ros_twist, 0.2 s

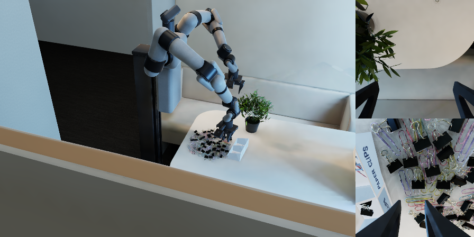R 381 -53 57, 1 0 -100, -95 30 -1, 28. L 341 192 224, -2 2 -100, -100 -3 2, 89. Base. Camera 643 -1595 1248, -27 78 -56, 94 33 0

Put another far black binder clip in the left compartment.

right_twist: {linear: {x: -0.013, y: 0.018, z: -0.038}, angular: {x: 0.00, y: 0.04, z: 0.08}}
right_gripper: {position: 0.027}
left_twist: {linear: {x: 0.000, y: 0.000, z: 0.000}, angular: {x: 0.00, y: 0.00, z: 0.00}}
left_gripper: {position: 0.089}
cmd_vel: {linear: {x: 0.000, y: 0.000}, angular: {z: 0.00}}
